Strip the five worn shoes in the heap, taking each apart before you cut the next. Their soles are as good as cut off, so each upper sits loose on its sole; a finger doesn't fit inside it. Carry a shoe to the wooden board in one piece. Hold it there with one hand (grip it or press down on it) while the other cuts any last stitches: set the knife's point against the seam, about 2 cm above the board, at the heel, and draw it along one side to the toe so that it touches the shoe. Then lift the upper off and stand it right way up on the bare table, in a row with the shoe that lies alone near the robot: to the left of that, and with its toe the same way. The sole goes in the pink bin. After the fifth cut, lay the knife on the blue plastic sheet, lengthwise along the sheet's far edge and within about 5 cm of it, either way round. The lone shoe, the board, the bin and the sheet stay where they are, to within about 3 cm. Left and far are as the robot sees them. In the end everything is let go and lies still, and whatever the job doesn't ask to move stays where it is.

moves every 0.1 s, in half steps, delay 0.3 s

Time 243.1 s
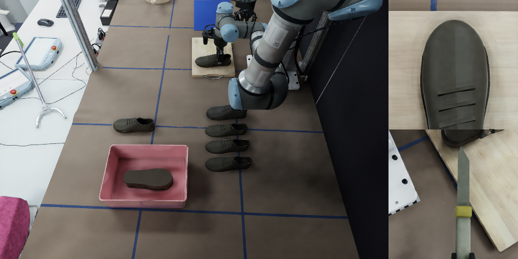C555 R567737592487597478413500550017 L532751541494600500499500600075

L504482498499500514500
L504490498499500508500
L502494498
L500500500
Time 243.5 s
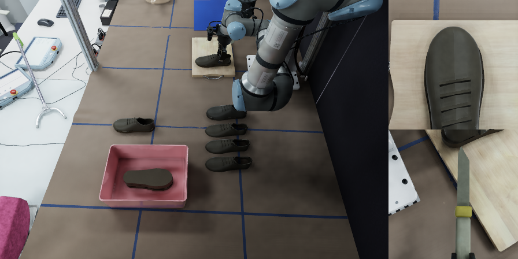C555 R567737592487597478413500550017 L533748541484599500499500600075

L500500500
L500500500
L498500500
L496500500
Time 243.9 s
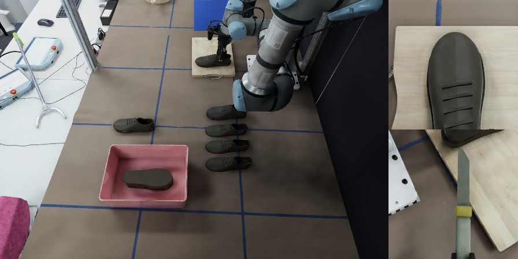C555 R567737592487597478413500550017 L532748540483598500499500600075

L496500500
L496490500
L496490500
L496488500
L496490500
L496492502
L496494502
L498494502
